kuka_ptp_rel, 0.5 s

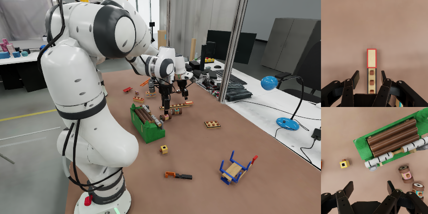R joints -124 5 165 -135 -1 129 -123, 361 -209 200, -2 -2 -100, 24 97 -2, 84. L joints -51 51 19 -76 -11 138 -25, 655 69 86, 24 -6 -97, -13 -99 3, 56. Camera 53 -936 716, 30 79 -53, 93 -36 0

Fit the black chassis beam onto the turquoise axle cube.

R: PTP_REL {A1 -0.56, A2 -0.18, A3 0.42, A4 0.27, A5 0.48, A6 -0.34, A7 -0.67}
R: GRIP(83.1)
L: PTP_REL {A1 -0.16, A2 -0.03, A3 0.18, A4 -0.11, A5 -0.17, A6 0.09, A7 0.03}
L: GRIP(55.5)
